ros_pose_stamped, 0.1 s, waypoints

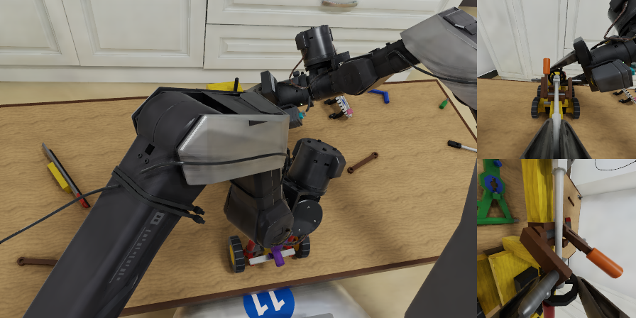R 453 13 438, 19 84 -50, -6 52 85, 45. L 328 8 437, 86 6 -50, 8 -100 3, 11. Camera -39 181 992, 54 -20 -81, -19 -97 12
right_pose: {position: {x: 0.4527, y: 0.0133, z: 0.4382}, orientation: {x: 0.022, y: 0.867, z: 0.489, w: 0.098}}
right_gripper: {position: 0.0445}
left_pose: {position: {x: 0.3284, y: 0.0080, z: 0.4368}, orientation: {x: -0.865, y: -0.045, z: -0.499, w: 0.006}}
left_gripper: {position: 0.0108}

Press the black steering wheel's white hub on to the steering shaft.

right_pose: {position: {x: 0.4457, y: 0.0129, z: 0.4390}, orientation: {x: 0.022, y: 0.867, z: 0.490, w: 0.088}}
right_gripper: {position: 0.0000}
left_pose: {position: {x: 0.3332, y: 0.0084, z: 0.4368}, orientation: {x: -0.864, y: -0.049, z: -0.500, w: 0.003}}
left_gripper: {position: 0.0000}
